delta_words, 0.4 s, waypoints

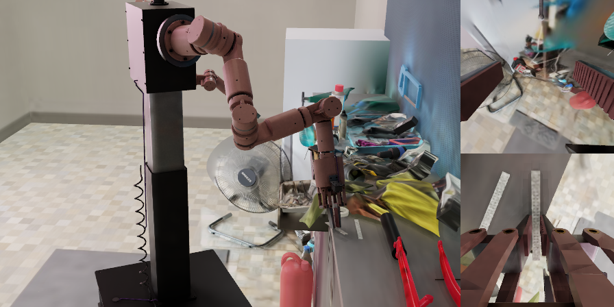R 304 736 1432, 11 92 -37, -96 0 -29, 10. L 126 754 2633, 68 67 30, 37 4 -93, 81. Base. Camera 928, 0 34 94, 100 0 0

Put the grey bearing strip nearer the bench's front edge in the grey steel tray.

R left 39 up 93 away 103 tipaway 3 ccw 15 close 4 L right 0 tipaway 0 open 1 B500500500
